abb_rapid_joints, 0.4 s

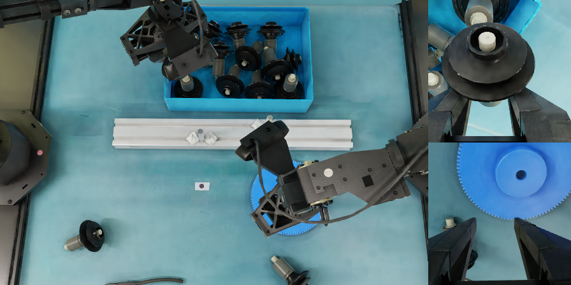R joints 17 8 17 1 66 70, -106 -113 113, -1 -1 -100, 58 -81 0, 34. L joints 28 13 8 -1 71 87, 186 111 124, -2 2 -100, -52 85 3, 24. Camera -184 3 801, 27 3 -96, 1 -100 -2
T_ROB_R: MoveAbsJ [16.5,7.8,17.1,1.1,65.9,69.7], vmax, fine, tool0;
T_ROB_R: g_MoveTo 33.8;
T_ROB_L: MoveAbsJ [27.7,13.0,7.5,-0.7,71.1,86.7], vmax, fine, tool0;
T_ROB_L: g_MoveTo 23.9;

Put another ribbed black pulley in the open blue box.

T_ROB_R: MoveAbsJ [31.0,15.6,7.8,1.1,66.8,76.4], vmax, fine, tool0;
T_ROB_R: g_MoveTo 34.3;
T_ROB_L: MoveAbsJ [22.7,24.8,-8.6,-0.6,74.0,104.9], vmax, fine, tool0;
T_ROB_L: g_MoveTo 0.0;
